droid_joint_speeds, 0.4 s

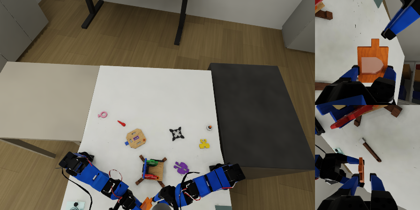R joints -11 -6 8 43 141, -115 -43 133, -28 66 -70, -41 -74 -54, 21. L joints 19 1 26 6 -13, -140 22 100, -36 -75 -56, -48 -36 80, 47. Camera -90 -19 824, 47 2 -88, 8 -100 2

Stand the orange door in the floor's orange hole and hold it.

[0.00, 0.01, -0.01, 0.01, 0.00, 0.81, 0.01, 0.02, -0.01, -0.01, 0.00, 0.98]
